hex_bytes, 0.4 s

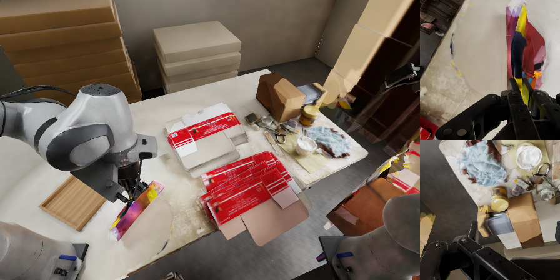R 519 321 470, -1 88 47, -100 0 -3, 87. L -230 560 271, -6 98 -16, -85 3 53, 9. Camera 720, 0 75 66, 100 0 0

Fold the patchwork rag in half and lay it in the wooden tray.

80080080080080080001C800800800800800800FE8
